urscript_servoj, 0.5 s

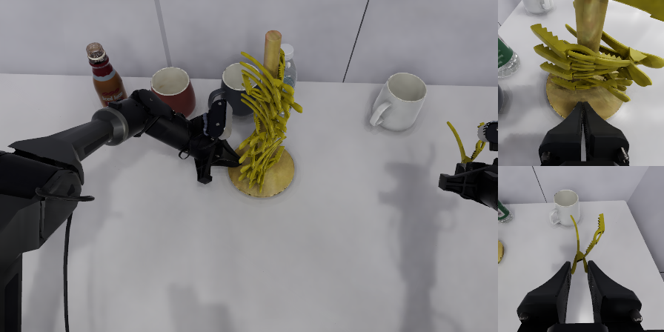R joints -11 66 -42 7 23 -12, 330 -344 171, 71 -6 -70, -7 -100 2, 23. L joints -17 131 -94 -54 54 105, 431 29 20, 3 -72 -70, -100 -1 -2, 0. Camera 1 4 695, 53 0 -85, 2 -100 2
servoj([-0.1858, 1.1563, -0.7357, 0.1269, 0.3971, -0.2033]) # right
rq_move(197) # right
servoj([-0.2907, 2.2849, -1.6378, -0.9507, 0.9493, 1.8298]) # left
rq_move(255) # left

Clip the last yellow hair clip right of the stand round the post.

servoj([0.2250, 1.0818, -1.1127, -0.0211, 0.8413, -0.0078]) # right
rq_move(255) # right
servoj([-0.2910, 2.2947, -1.6352, -0.9253, 0.9436, 1.8180]) # left
